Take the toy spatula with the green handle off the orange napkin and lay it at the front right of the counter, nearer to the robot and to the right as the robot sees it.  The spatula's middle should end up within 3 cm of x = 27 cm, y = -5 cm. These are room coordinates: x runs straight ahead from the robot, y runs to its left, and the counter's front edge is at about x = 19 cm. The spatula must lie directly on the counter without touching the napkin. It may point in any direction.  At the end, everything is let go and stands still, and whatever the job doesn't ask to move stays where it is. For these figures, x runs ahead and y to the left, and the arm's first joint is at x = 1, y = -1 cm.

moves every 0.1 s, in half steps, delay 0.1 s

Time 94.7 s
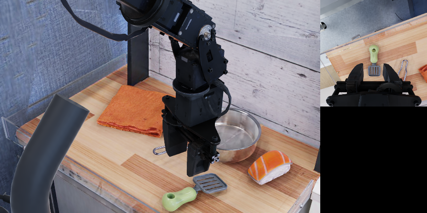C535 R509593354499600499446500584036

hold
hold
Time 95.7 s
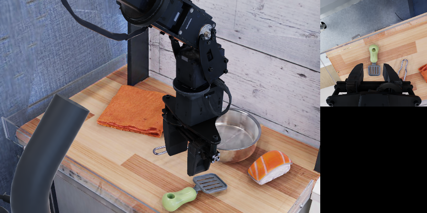C535 R509593354499600499446500584036

hold
hold
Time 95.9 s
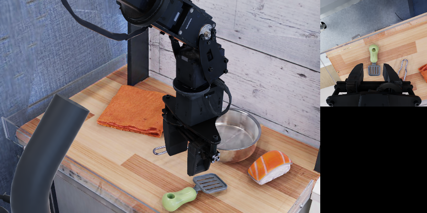C535 R509593354499600499446500584036

done
